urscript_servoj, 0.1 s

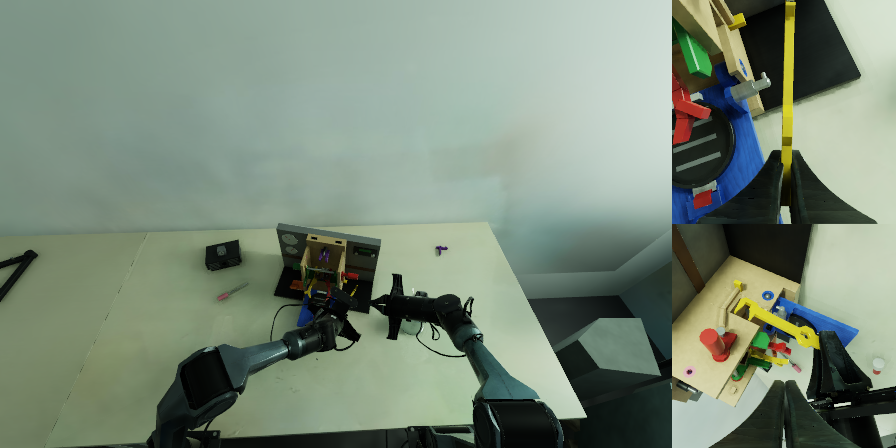R joints 0 82 -44 64 47 45, 312 -167 180, 43 64 -64, -89 16 -43, 0. L joints -58 117 -77 39 33 -52, 319 -69 86, 54 -20 -82, -54 -83 -16, 5. Camera -54 -41 936, 66 -3 -75, -3 -100 1
servoj([-0.0077, 1.4370, -0.7600, 1.1252, 0.8243, 0.7930]) # right
rq_move(255) # right
servoj([-1.0068, 2.0475, -1.3412, 0.6781, 0.5696, -0.9039]) # left
rq_move(243) # left

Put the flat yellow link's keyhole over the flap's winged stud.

servoj([-0.9929, 2.1490, -1.5319, 0.5452, 0.6949, -0.9555]) # left
rq_move(255) # left
